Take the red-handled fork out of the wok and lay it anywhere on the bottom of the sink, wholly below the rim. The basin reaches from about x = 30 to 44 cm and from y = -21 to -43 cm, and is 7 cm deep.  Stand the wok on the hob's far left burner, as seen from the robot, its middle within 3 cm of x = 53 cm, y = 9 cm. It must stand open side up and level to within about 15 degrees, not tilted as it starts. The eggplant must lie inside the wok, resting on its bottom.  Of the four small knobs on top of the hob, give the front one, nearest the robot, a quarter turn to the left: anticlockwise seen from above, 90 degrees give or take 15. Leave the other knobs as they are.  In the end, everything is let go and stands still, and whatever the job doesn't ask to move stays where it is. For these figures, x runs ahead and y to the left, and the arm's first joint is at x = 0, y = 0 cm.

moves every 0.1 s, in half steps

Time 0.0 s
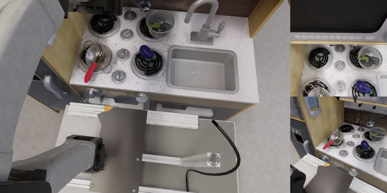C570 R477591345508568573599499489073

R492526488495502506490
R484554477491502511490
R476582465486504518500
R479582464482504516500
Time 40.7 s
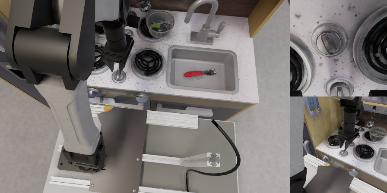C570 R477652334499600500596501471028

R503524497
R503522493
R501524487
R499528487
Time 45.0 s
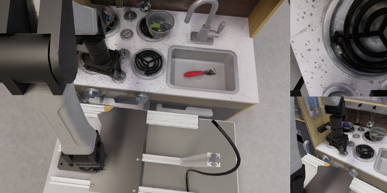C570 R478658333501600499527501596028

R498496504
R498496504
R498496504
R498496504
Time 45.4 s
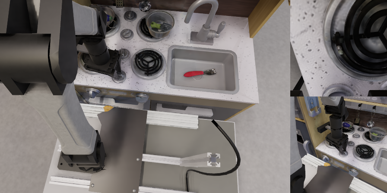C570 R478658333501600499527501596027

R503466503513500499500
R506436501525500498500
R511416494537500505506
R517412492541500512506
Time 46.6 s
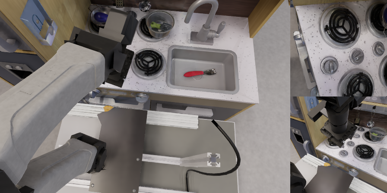C570 R485630325478586546534462586050

R485498500504490506500
R491504496
R496504494
R497504492
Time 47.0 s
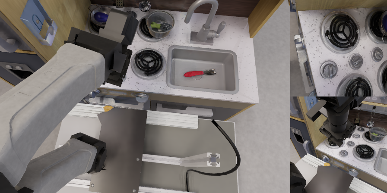C570 R484629325475585547532462587050

R499504493
R500502496
hold
hold
hold
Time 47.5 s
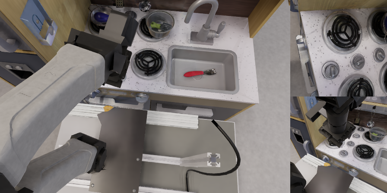C570 R483630324475585546531462587050

hold
hold
hold
hold
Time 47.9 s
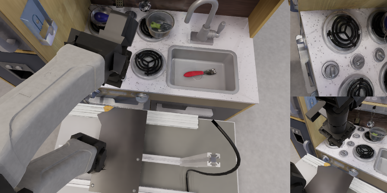C570 R483630324475585546531462587050

hold
hold
hold
hold
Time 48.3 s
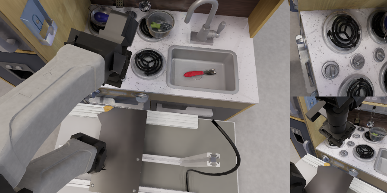C570 R483630324475585546531462587050

hold
hold
hold
hold
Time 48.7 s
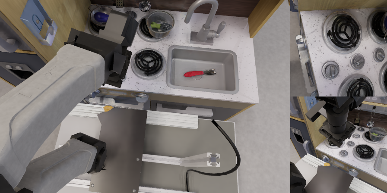C570 R483630324475585546531462587050

done
